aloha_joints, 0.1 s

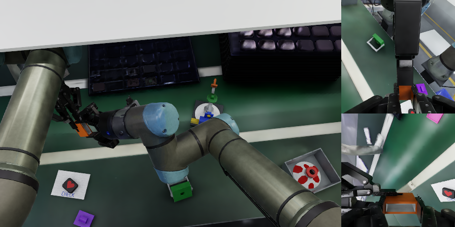R joints 111 -87 123 -167 -54 -97, 411 214 273, 27 73 -62, -61 -37 -70, 49. L joints 84 -74 83 -61 -115 -56, 430 242 272, -61 -36 -71, -74 57 35, 20. Camera 72 2 1024, 43 -5 -90, -11 -99 0
[1.470, -1.293, 1.457, -1.072, -2.002, -0.985, 0.23, 1.945, -1.510, 2.144, -2.915, -0.951, -1.697, 0.56]

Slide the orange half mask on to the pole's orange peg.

[1.471, -1.293, 1.454, -1.068, -2.002, -0.985, 0.44, 1.945, -1.510, 2.144, -2.915, -0.951, -1.697, 0.45]
